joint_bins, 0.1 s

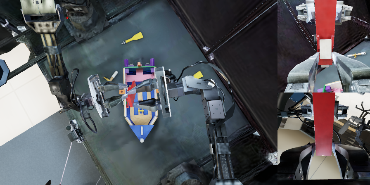R joints -29 12 0 80 93 48, -2 -17 341, -90 39 -17, -27 -84 -48, 34. L joints -29 24 10 94 101 -96, -11 21 280, 90 -39 18, -27 -85 -46, 21. Camera -4 -55 863, 5 8 -100, 85 -52 0

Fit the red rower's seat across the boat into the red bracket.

132 121 128 117 118 135 0 128 128 123 122 128 132 0
